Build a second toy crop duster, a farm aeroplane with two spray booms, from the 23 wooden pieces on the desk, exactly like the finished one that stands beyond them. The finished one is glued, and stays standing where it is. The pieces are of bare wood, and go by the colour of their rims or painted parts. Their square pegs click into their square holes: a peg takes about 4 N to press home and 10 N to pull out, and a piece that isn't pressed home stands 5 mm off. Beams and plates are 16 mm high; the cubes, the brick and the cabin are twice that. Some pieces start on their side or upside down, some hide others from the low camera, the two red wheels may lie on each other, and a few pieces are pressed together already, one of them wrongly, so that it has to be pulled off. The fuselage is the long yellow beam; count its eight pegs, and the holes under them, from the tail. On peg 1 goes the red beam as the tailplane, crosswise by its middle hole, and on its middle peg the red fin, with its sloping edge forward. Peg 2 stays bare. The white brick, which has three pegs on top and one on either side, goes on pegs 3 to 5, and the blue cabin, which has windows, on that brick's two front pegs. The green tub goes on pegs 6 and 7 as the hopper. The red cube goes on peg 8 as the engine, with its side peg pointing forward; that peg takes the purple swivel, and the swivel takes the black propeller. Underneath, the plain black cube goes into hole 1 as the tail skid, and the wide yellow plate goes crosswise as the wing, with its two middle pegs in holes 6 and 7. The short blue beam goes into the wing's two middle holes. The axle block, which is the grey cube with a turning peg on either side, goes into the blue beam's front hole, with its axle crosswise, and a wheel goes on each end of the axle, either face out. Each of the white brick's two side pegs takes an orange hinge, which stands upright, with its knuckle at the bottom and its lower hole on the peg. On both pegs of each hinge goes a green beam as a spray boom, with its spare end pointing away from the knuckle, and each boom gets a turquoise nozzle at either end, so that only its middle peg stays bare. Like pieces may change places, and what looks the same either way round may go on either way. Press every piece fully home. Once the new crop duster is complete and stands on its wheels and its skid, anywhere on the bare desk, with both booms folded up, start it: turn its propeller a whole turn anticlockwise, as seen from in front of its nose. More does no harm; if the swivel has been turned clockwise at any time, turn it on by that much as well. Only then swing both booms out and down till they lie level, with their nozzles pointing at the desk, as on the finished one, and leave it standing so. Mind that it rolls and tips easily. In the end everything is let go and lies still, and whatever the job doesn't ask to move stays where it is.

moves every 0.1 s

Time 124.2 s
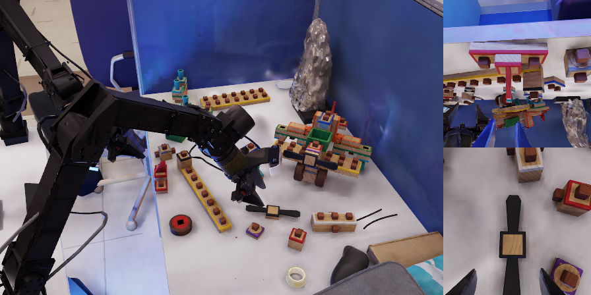C539 R524675420560580491484501401053 L453665447571570508490499599019

R501499498
R500498497
R500497498
R500498498
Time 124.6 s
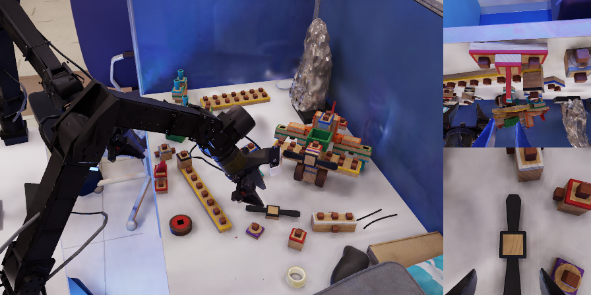C539 R524676420559580491484501401053 L453665447571570508490499599019

R500498497
R500498497
R500498498
hold
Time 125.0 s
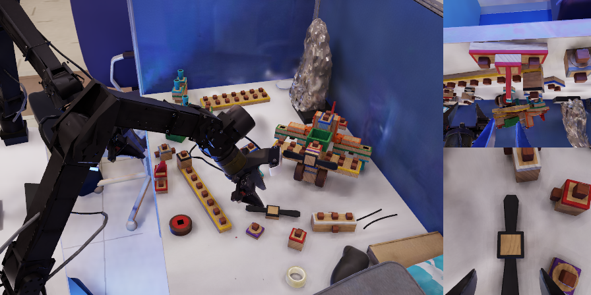C539 R523676419559580490483500401053 L453665447571570508490499599019

hold
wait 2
R507508499
R511515499
R512518499
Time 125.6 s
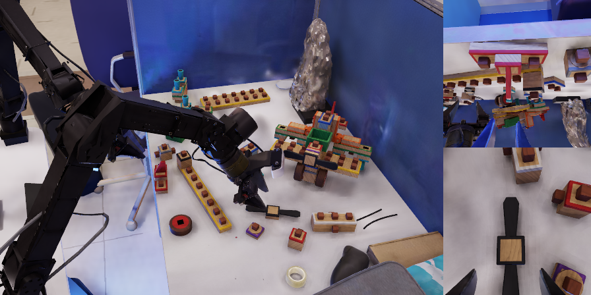C539 R525678419560579489482500402053 L453665447571570508490499599019

R511517499
R510513501
R509512502
R507510502
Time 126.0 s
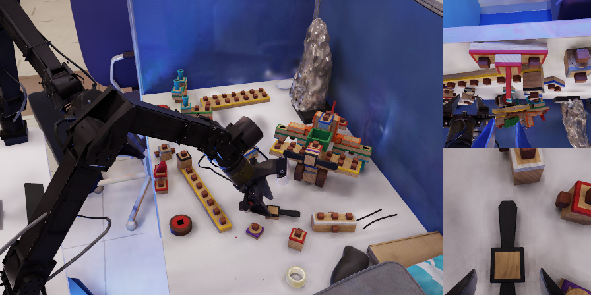C539 R528682418560579488482499402053 L453665447571570508490499599019

R506509502
R506509501
R505509501
R505509501
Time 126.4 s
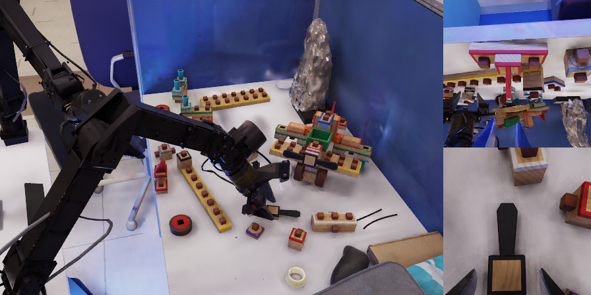C539 R530685418560579488482499402053 L453665447571570508490499599019

R504507502
R503505502501498500492
R502503502501499500492
R501503502501499500495
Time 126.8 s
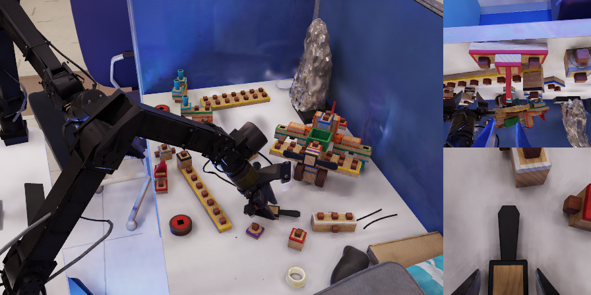C539 R531686418560579489482500402047 L453665447571570508490499599019

R500503501
R500503501
R500504501
R500503500500499501460
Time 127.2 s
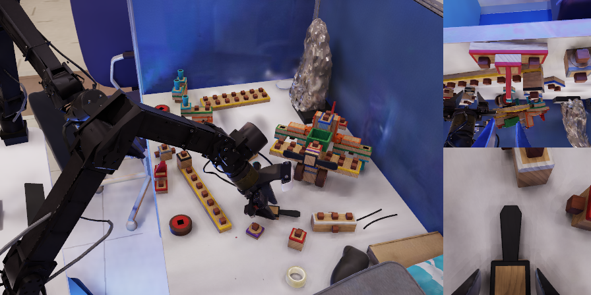C539 R531686418560579490483500401039 L453665447571570508490499599019

R500502500500500501460
R500500500500500500468
R500500500500500500471
R500500500500500500471
R500500500500500500471
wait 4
R500485500
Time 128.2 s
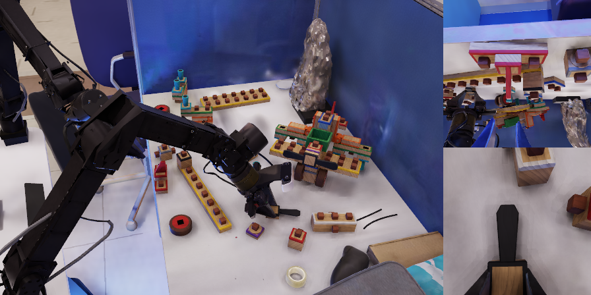C539 R531686418560580490483500401031 L453665447571570508490499599019

R500470500
R500464495500492500490
R500465491500485499490
R500479487500480499490
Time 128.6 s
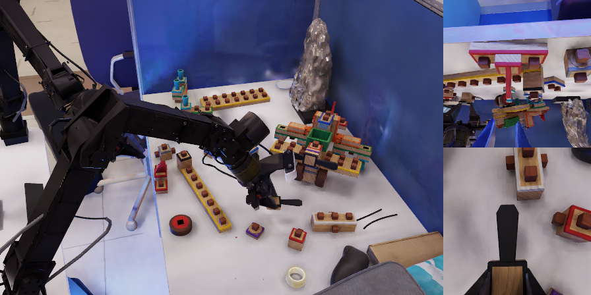C539 R531676416560580496494500400031 L453665447571570508490499599019

R501489488500478499490
R501491490500476498490
R502490491500476497490
R502489491500476497490
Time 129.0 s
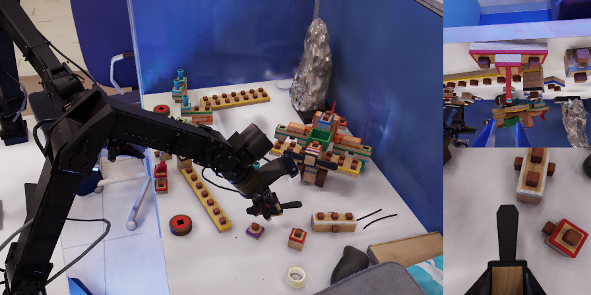C539 R530675410558580513521500402031 L453665447571570508490499599019

R502490491500476498490
R501490491500476498490
R500490491500476498490
R499491491500476498490
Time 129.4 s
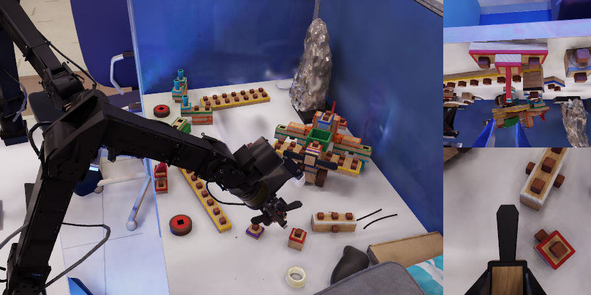C539 R531673405553580528547500412031 L453665447571570508490499599019

R498492490500476498490
R497494495500484499490
R498493497501485499490
R499491498501485498490
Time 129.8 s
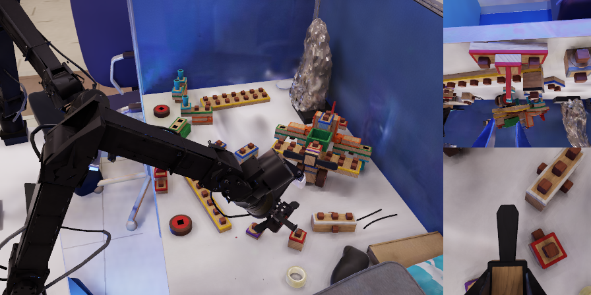C539 R530672402546580539564500423031 L453665447571570508490499599019

R499492495501485499490
R499496496500490500490
R497498499501490500490
R497498498501489500490
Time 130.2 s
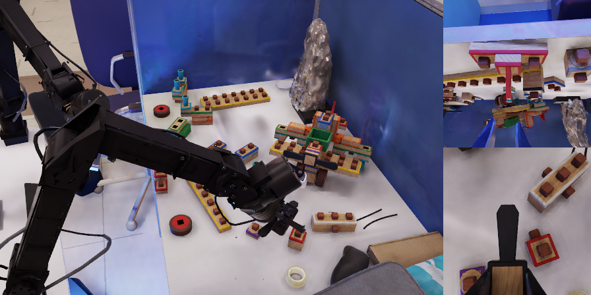C539 R530671400542580544573500432031 L453665447571570508490499599019

R498496496501487500490
R499496495500488500490
R497498499501492500490
R497499502501496500490
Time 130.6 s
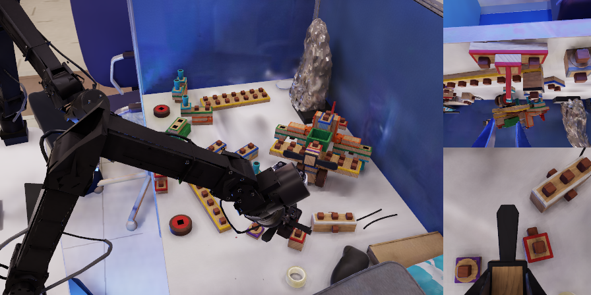C539 R530670397537580548580499440030 L453665447571570508490499599019

R498499504
R498499503
R498498503
R498498503
R498498503
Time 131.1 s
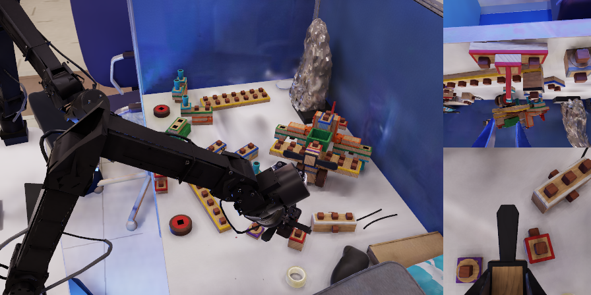C539 R530670398537579548580499440030 L453665447571570508490499599019

R499499502
hold
hold
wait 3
R492505505
